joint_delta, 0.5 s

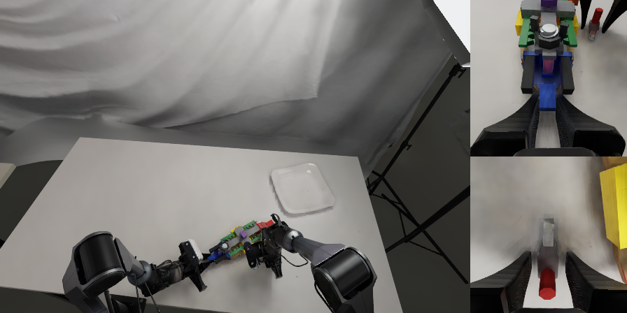R joints 33 102 -45 0 38 -77, 222 -153 12, 0 0 -100, 95 32 -1, 36. L joints -52 104 -11 2 -51 -2, 192 53 33, 48 -65 -58, -80 -60 0, 18. Camera -70 -37 919, 64 3 -77, 9 -100 3

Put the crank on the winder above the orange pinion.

R505500513503481505474 L500500500500500500485
